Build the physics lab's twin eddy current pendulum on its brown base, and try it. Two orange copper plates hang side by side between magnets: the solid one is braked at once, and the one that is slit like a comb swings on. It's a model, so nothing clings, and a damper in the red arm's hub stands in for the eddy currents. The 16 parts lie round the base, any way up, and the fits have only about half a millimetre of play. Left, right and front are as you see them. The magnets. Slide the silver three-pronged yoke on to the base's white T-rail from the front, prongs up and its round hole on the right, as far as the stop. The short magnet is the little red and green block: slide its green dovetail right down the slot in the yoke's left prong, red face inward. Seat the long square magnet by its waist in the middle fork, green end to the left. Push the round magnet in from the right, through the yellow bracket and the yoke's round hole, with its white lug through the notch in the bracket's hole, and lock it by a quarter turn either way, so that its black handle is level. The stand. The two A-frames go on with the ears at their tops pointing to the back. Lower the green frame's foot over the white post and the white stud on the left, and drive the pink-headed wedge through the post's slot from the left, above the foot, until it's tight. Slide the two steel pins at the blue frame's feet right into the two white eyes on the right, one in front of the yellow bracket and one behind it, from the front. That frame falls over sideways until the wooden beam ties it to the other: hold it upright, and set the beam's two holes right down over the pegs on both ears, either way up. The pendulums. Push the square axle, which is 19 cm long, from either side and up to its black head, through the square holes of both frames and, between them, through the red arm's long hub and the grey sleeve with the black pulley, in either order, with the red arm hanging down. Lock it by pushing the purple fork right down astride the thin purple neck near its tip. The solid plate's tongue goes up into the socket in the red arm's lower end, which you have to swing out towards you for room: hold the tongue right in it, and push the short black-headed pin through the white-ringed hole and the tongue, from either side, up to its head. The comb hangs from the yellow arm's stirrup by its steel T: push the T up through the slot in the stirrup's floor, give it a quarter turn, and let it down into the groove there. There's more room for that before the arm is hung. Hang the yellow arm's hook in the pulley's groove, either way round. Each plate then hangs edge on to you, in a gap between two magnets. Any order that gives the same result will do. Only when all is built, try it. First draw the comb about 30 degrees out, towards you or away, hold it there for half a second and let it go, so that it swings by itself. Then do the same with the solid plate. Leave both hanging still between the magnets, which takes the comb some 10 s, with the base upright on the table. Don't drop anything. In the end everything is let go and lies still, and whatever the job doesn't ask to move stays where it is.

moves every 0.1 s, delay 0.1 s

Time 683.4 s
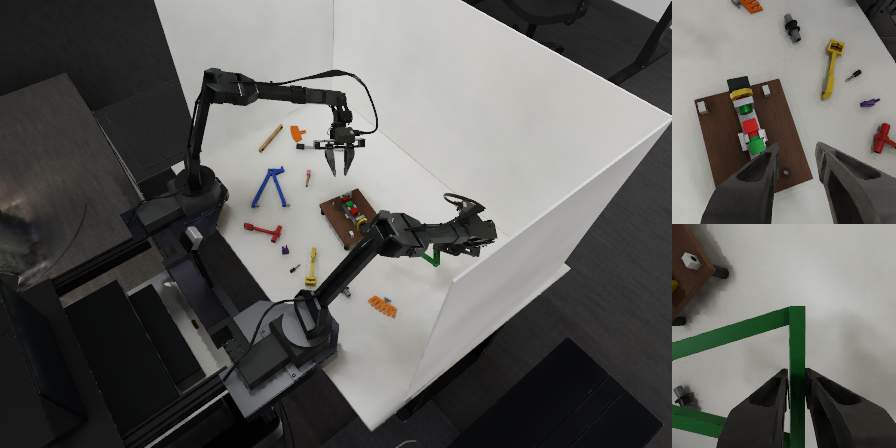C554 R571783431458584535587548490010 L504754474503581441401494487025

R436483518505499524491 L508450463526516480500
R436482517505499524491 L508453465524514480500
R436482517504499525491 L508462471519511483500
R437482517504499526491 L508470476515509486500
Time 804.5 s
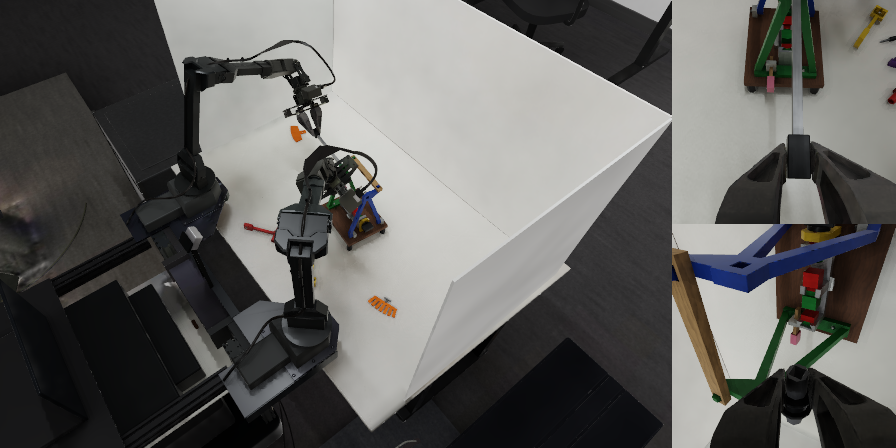C554 R505756468528584546425549455014 L486758521535572439414499450015

R507498505
R505498503
R504498502
R504499502
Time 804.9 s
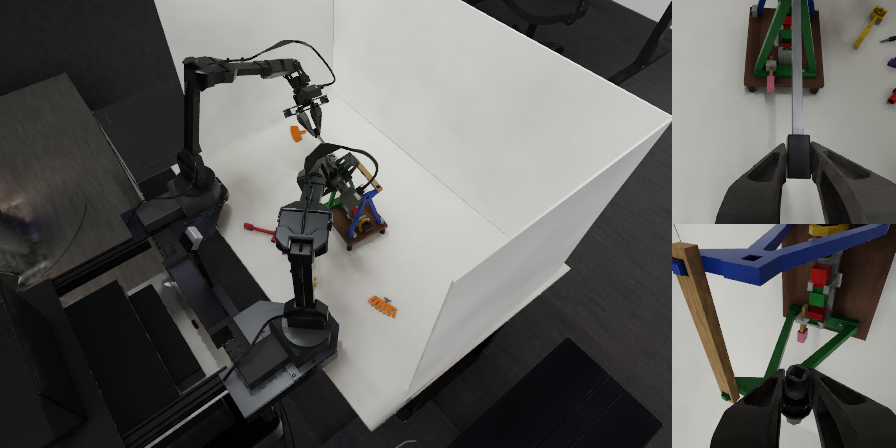C554 R506756470528584547425550457014 L486758521535572439414499450015

R504499502
R503499501
hold
hold
hold
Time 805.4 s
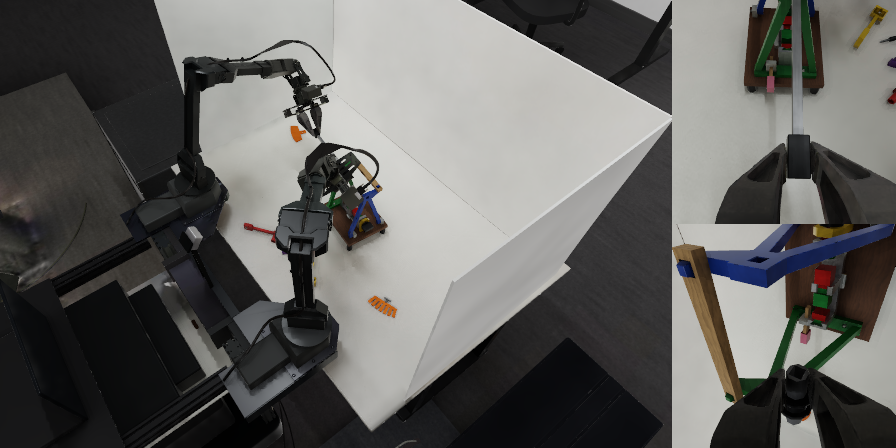C554 R507755470529583547425550457014 L486758521535572439414499450015

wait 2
R504502503
R509504506
R512505508500499500490
R511505507
R507503505
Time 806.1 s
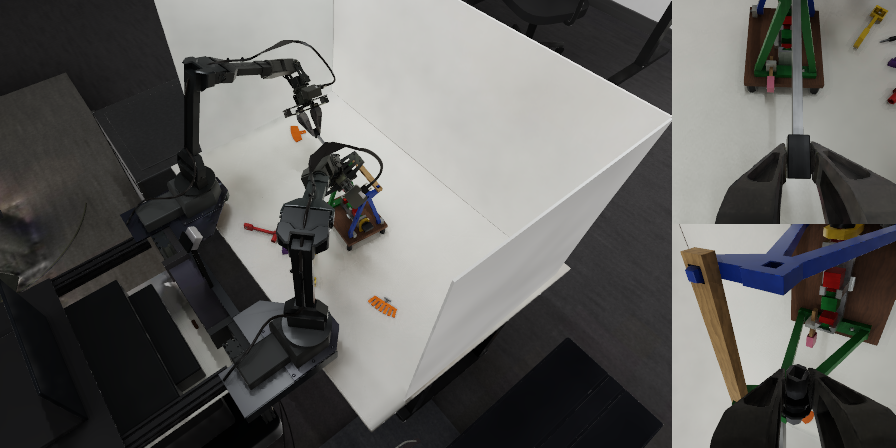C554 R510757472529583547425550457014 L486758521535572439414499450015

R505504504
R505503505
R506504505
R506503504499499500490
